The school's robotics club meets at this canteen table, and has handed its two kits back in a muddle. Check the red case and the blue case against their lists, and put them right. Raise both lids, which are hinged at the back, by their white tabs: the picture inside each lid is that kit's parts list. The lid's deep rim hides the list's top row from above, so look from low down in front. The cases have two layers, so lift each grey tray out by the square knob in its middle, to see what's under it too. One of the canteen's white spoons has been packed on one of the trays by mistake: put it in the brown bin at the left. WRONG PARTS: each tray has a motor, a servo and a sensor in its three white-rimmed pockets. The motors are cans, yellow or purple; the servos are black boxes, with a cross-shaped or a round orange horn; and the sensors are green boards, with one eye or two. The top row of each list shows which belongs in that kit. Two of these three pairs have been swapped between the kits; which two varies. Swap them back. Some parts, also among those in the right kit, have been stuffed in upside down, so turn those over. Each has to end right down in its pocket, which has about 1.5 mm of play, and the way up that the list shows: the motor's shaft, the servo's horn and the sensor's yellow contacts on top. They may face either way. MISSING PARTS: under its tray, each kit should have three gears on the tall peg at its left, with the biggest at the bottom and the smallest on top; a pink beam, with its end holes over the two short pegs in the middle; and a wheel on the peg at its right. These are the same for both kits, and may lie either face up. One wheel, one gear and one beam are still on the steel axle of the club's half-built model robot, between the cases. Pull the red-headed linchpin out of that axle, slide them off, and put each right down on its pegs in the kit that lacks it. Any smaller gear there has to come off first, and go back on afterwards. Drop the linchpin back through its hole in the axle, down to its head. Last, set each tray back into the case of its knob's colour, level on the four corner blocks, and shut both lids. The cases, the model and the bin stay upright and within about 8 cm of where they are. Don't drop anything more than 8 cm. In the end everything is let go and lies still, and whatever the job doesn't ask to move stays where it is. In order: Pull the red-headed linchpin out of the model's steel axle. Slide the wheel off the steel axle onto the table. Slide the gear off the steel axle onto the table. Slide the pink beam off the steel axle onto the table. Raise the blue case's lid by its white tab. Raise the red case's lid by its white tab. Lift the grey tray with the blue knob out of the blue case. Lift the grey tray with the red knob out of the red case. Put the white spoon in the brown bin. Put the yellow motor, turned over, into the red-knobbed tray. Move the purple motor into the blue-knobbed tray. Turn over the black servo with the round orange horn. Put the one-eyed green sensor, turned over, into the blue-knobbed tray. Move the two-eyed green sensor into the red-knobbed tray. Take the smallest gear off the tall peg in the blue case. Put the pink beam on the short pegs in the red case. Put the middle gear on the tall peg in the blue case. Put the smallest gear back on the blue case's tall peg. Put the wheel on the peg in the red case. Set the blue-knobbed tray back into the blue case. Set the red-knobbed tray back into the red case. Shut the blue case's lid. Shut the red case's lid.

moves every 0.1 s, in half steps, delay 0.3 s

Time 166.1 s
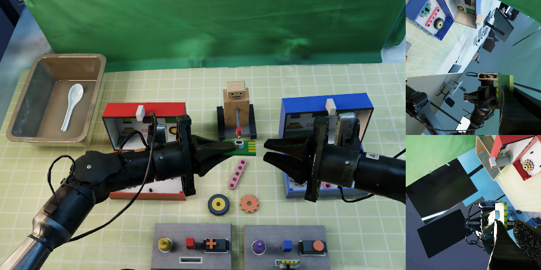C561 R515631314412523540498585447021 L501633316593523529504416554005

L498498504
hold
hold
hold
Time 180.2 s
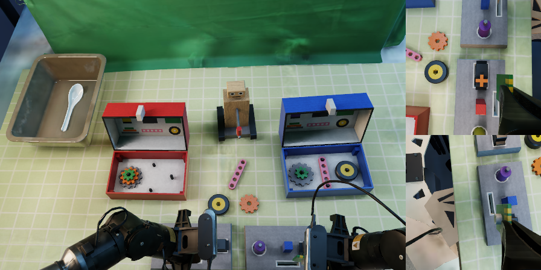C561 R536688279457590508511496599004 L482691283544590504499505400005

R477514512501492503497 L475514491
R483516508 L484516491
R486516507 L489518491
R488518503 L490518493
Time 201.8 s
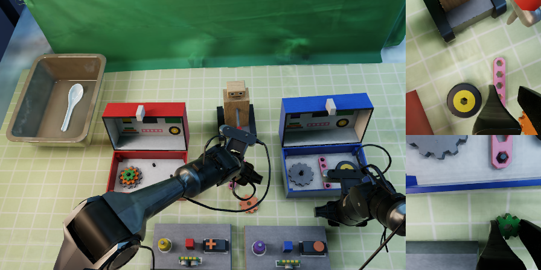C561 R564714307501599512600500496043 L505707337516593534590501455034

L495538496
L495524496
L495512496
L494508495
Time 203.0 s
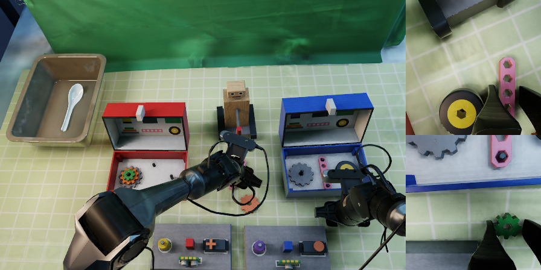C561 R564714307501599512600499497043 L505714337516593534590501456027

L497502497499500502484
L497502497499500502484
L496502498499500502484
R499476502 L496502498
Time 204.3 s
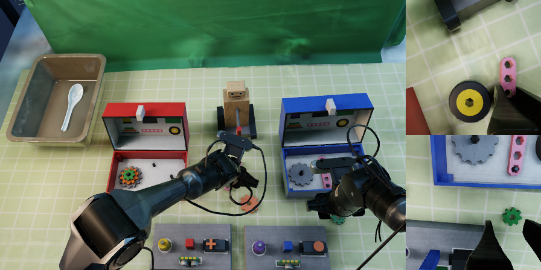C561 R553699310500599512599499514049 L501708336512593533591503458018

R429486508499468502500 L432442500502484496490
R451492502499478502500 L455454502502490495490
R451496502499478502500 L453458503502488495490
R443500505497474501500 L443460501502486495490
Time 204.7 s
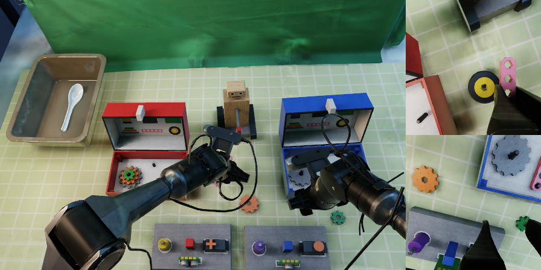C561 R543696312498599512596498529053 L492702336510593534593503464018

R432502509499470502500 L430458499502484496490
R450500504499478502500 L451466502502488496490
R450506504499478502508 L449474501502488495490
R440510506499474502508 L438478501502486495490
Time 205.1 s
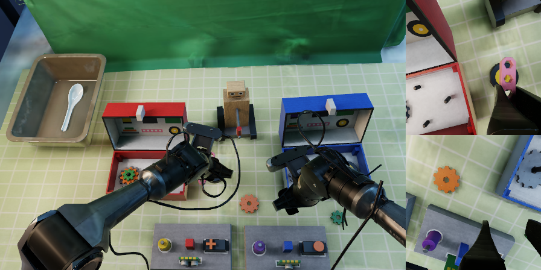C561 R533696314497599512590498544053 L480697336507593535596503472018

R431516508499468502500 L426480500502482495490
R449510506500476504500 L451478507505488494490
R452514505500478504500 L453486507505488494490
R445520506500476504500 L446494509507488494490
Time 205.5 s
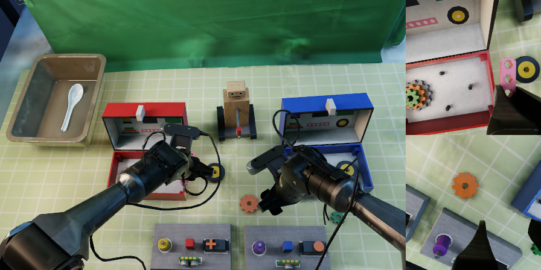C561 R526699315496599510584498555061 L470696334504594534598504480018

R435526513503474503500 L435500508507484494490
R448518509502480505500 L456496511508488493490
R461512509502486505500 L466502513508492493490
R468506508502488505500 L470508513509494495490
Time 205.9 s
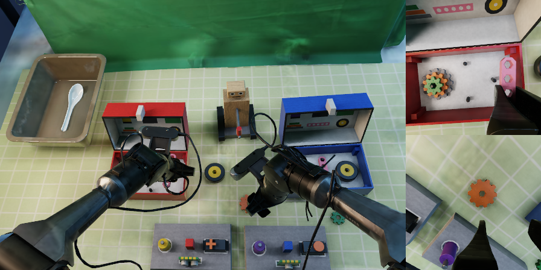C561 R518703315495600508575498566061 L457698333500594534599504489018

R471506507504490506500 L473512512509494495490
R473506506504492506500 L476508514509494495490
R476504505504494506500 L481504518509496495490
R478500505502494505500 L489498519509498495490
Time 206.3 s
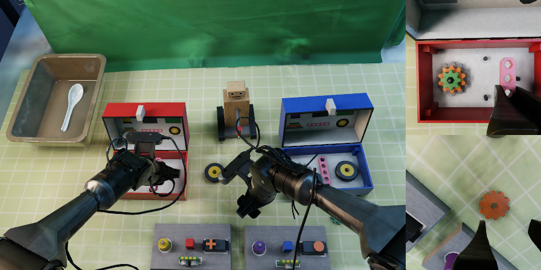C561 R514705316495600507571498570061 L452701332499594534600503493018

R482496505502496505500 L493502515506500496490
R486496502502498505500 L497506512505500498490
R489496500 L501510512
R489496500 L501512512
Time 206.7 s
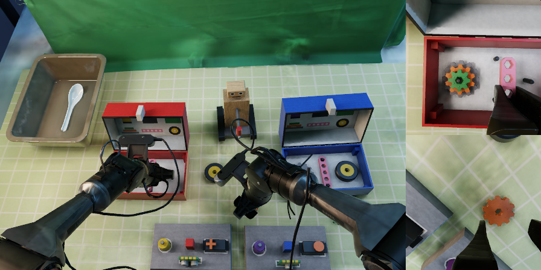C561 R513707317495600508569498572061 L449703333499594535600502496018

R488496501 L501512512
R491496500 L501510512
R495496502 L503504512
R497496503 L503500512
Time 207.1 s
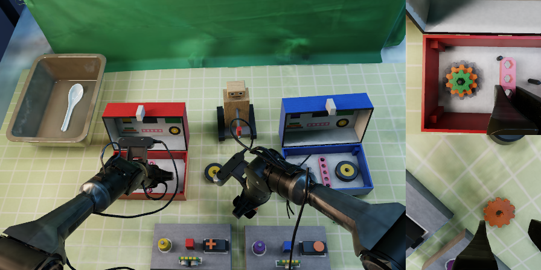C561 R512707317494599508569499572061 L448706333499593536600503495018

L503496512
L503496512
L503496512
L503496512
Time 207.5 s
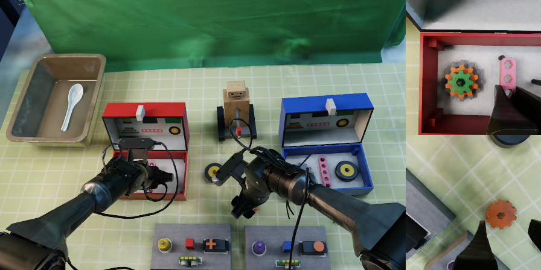C561 R511706317493599508569499572061 L448707334499593536600502495018

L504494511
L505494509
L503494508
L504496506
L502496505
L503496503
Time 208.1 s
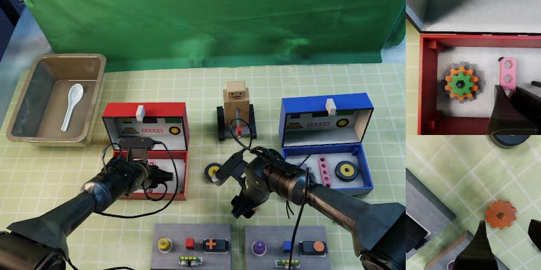C561 R511706317493599508569499572061 L448707334500593537600502495018

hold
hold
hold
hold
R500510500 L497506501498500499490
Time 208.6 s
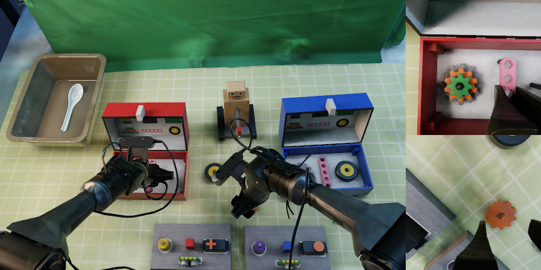C561 R511706317492599509569499572061 L448706335500593537600502496018

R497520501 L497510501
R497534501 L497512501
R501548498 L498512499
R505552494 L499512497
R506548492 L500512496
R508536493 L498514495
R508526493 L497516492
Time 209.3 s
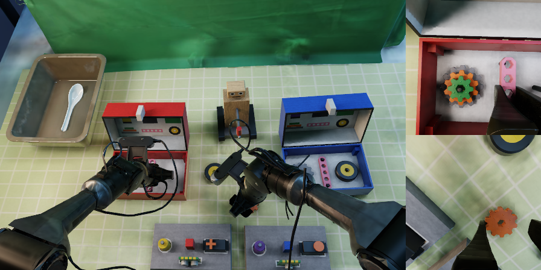C561 R510710318491599510569499572061 L448707336501593538600501496018

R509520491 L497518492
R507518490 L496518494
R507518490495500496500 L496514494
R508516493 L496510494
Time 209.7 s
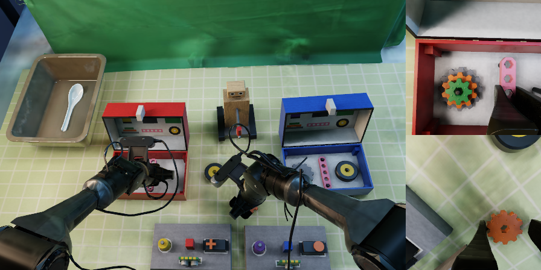C561 R510712318491599510569499572061 L449709336501593537600501496018

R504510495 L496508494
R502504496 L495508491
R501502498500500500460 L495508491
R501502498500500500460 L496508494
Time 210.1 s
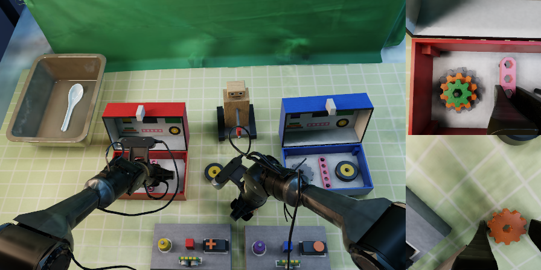C561 R511714317492599509569499572061 L449709336501593537600501496018

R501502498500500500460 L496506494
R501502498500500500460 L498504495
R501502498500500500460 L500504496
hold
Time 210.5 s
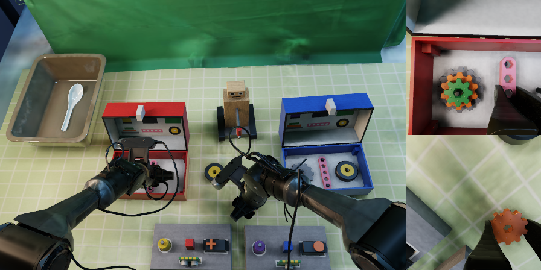C561 R511714317492599509569499572047 L448710336501593537600501496018

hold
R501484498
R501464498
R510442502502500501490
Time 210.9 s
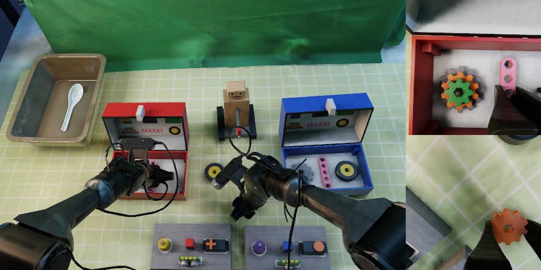C561 R511714317492599509569499572047 L448710336501593537600501496018

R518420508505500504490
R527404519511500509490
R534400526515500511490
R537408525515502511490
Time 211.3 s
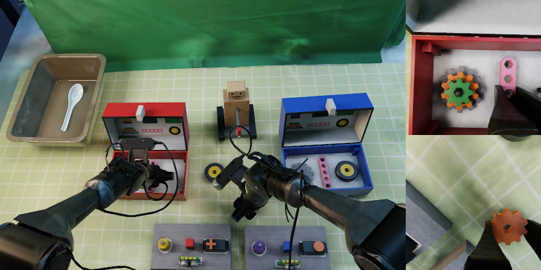C561 R512708317491599509569499573047 L448710336501593537600501496018

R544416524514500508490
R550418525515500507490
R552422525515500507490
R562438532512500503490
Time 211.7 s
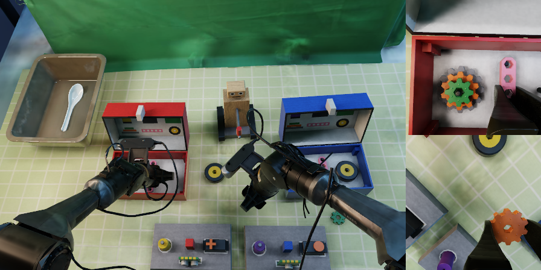C561 R517697321486598517569498572047 L448710336501593537600501496018

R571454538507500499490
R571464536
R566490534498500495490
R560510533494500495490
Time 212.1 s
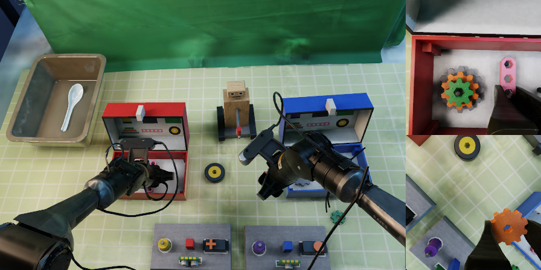C561 R526689326485596522569495572047 L448710336501593537600501496018

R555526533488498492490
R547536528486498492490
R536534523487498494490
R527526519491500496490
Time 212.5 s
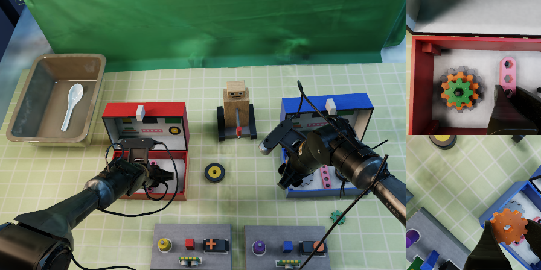C561 R538693331489598517569495572047 L448710336501593537600501496018

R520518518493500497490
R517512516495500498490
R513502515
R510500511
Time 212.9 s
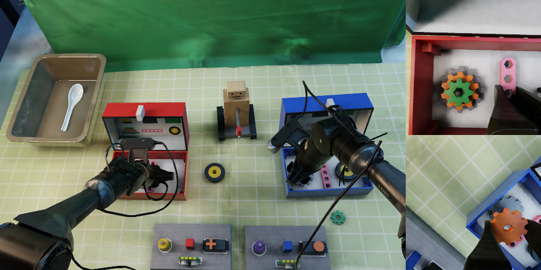C561 R542699333492599511569498573047 L448710336501593537600501496018

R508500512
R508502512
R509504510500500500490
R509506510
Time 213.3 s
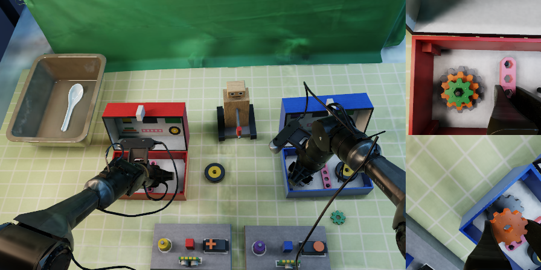C561 R543702333493599509568499573047 L448710336501593537600501496018

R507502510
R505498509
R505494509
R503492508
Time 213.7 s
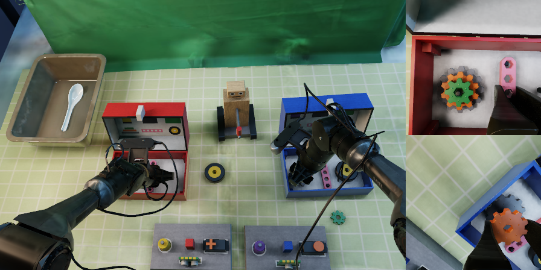C561 R544704334493599508568499573047 L448710336501593537600501496018

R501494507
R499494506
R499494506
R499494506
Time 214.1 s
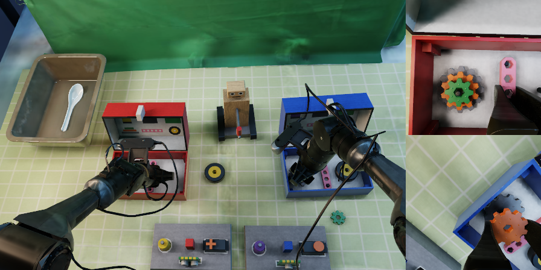C561 R545704334493599508568499573047 L448710336501593537600501496018

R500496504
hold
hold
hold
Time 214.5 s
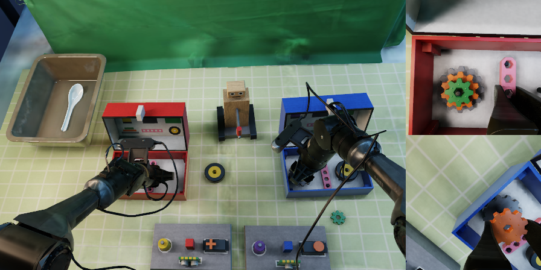C561 R545703335493599509568499573047 L448710336501593537600501496018

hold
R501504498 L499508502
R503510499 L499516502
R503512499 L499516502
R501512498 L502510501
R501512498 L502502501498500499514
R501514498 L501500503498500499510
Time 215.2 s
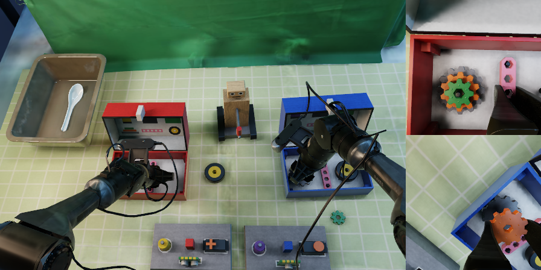C561 R545704335493599508568499573047 L448712336501593537600501496018

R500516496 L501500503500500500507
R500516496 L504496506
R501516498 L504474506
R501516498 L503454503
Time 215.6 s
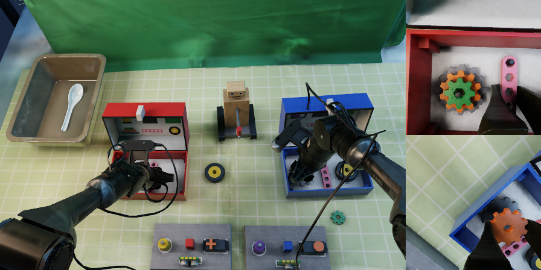C561 R545705335492599509568499573047 L448713335500593536600501496028

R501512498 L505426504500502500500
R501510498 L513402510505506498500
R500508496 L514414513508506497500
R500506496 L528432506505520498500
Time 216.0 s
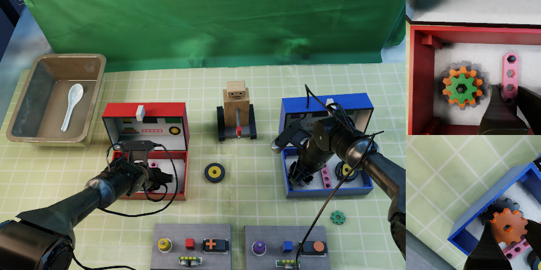C561 R545706335492599509568499573047 L447708334498595532600503496028

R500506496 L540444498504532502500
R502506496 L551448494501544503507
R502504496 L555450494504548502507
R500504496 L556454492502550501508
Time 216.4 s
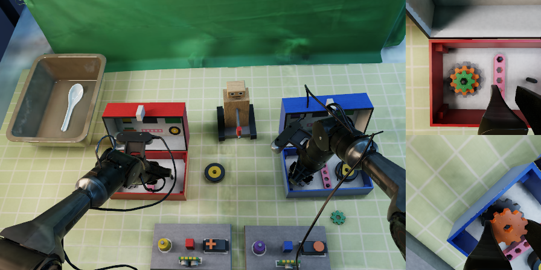C561 R545707335492599509568499573047 L450700333501595531599504485029

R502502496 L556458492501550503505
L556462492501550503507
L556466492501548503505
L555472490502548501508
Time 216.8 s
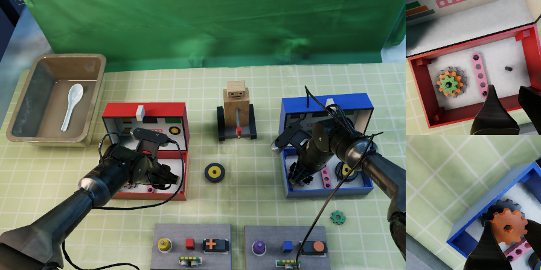C561 R545707335492599509568499573047 L458696330506596526591506459039

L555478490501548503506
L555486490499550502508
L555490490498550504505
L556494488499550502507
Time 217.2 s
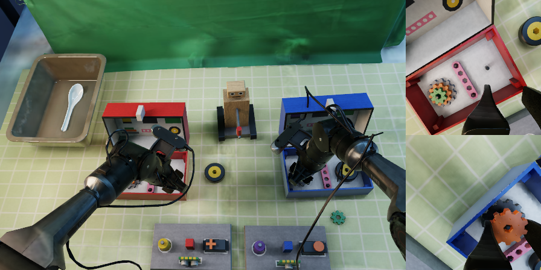C561 R545707335492599509568499573047 L465694327510597521576506436049

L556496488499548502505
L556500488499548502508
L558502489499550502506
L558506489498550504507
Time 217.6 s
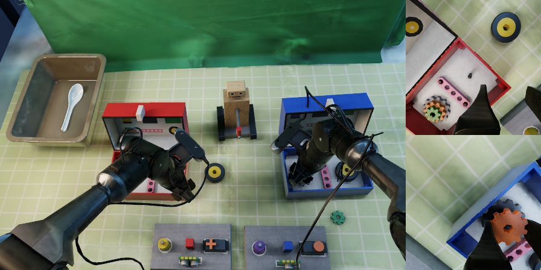C561 R545707335492599509568499573047 L472695323512598515556506417059

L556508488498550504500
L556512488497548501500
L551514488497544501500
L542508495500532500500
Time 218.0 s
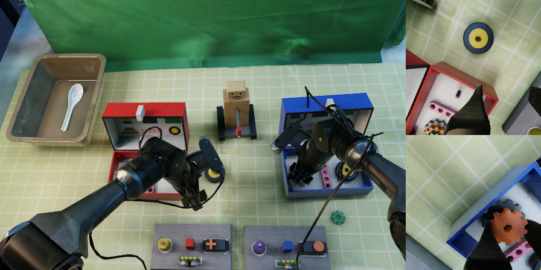C561 R545707335492599509568499573047 L479698321511599509534505406067

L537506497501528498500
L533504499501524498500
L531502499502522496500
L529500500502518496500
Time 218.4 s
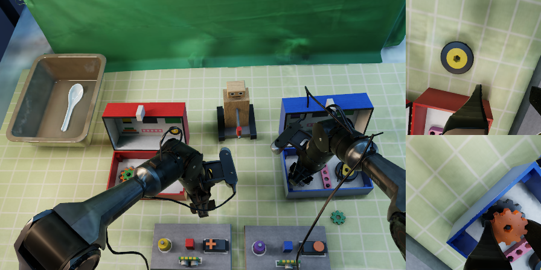C561 R545707335492599509568499573047 L485702319510599503514502401067

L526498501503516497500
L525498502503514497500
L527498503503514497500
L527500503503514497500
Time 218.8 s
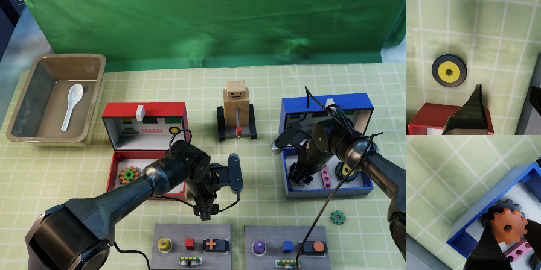C561 R545707335492599509568499573047 L487705317509600501503500400067

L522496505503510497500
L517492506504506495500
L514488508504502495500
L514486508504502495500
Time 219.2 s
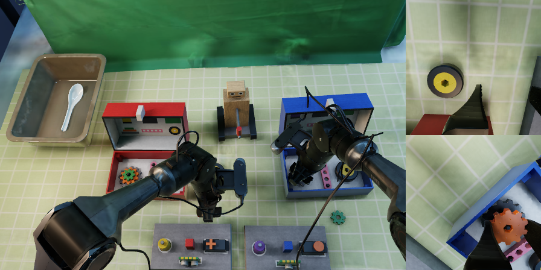C561 R545707335492599509569499573047 L489707316508600499497499400067

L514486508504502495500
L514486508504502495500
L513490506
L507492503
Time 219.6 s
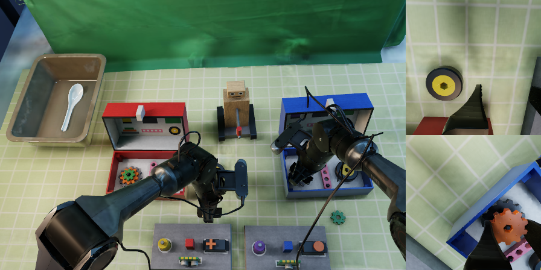C561 R545707335492599509569499573047 L490706317509600500496500400067

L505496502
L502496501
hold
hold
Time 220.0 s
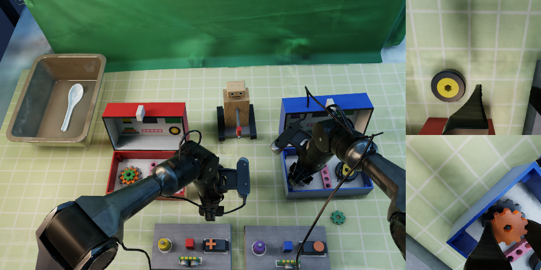C561 R545707335492599509569499573047 L491706317510600500495501400067

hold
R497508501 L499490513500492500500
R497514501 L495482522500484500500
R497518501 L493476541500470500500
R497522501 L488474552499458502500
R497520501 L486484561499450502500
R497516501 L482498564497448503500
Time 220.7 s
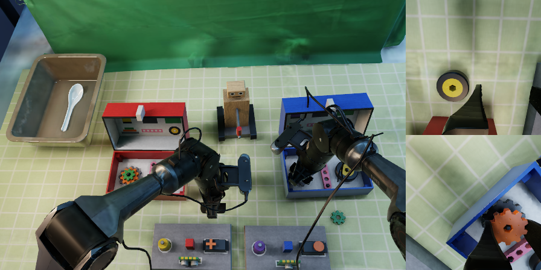C561 R545708335492599510569498573047 L492703320511599502500502400067

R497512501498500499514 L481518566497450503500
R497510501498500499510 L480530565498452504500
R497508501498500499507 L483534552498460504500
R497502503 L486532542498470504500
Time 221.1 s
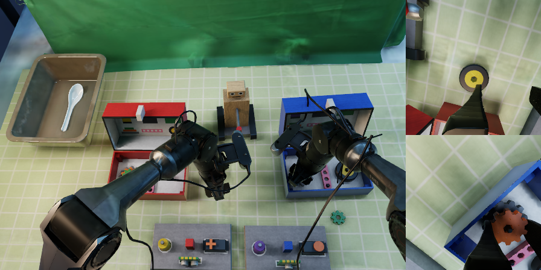C561 R545710335492599509569499573053 L491701331512599505530501405067

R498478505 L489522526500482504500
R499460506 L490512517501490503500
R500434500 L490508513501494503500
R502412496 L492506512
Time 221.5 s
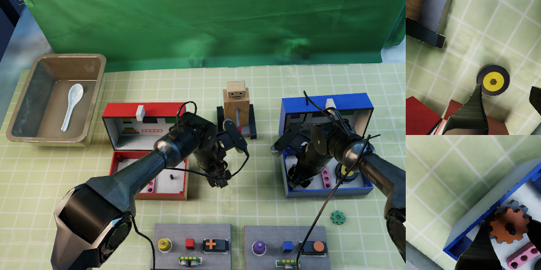C561 R545710335493599508569499573057 L490705336510599504544500410067

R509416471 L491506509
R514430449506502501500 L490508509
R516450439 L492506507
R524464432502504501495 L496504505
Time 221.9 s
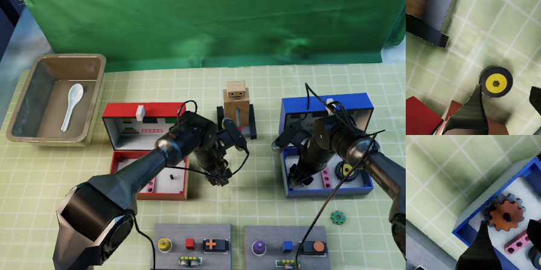C561 R545701333493600507568500573057 L490705336510599504545500411067

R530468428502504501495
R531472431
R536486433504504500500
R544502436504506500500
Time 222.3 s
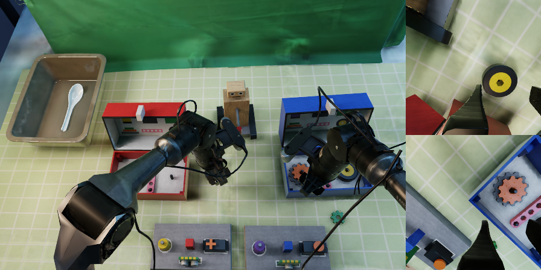C561 R549695320492599507569500572053 L489706337508600505546500411067

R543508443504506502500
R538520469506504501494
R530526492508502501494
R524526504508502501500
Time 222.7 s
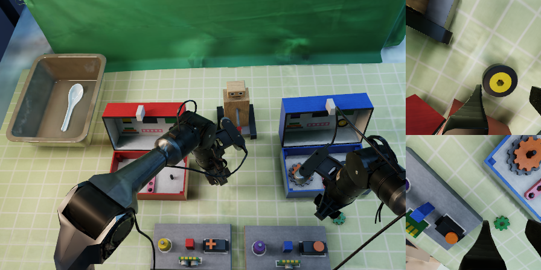C561 R556696307494600505571501570051 L489706337508600505546500411067

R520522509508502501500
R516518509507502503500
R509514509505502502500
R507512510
